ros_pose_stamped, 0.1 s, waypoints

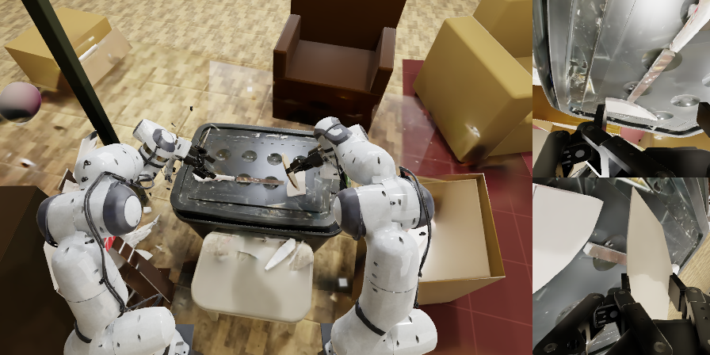R 643 -143 133, 0 72 -69, -43 62 65, 42. L 640 177 157, 0 -67 -75, 98 16 -15, 88. Camera -95 -40 1177, 56 0 -83, -1 -100 -1
right_pose: {position: {x: 0.6433, y: -0.1429, z: 0.1328}, orientation: {x: -0.202, y: 0.897, z: 0.384, w: 0.086}}
right_gripper: {position: 0.0418}
left_pose: {position: {x: 0.6396, y: 0.1774, z: 0.1567}, orientation: {x: 0.585, y: 0.728, z: -0.279, w: 0.222}}
left_gripper: {position: 0.0877}

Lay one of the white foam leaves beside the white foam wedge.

right_pose: {position: {x: 0.6341, y: -0.1305, z: 0.1387}, orientation: {x: -0.224, y: 0.876, z: 0.415, w: 0.105}}
right_gripper: {position: 0.0014}
left_pose: {position: {x: 0.6333, y: 0.1712, z: 0.1656}, orientation: {x: 0.564, y: 0.720, z: -0.318, w: 0.250}}
left_gripper: {position: 0.0878}
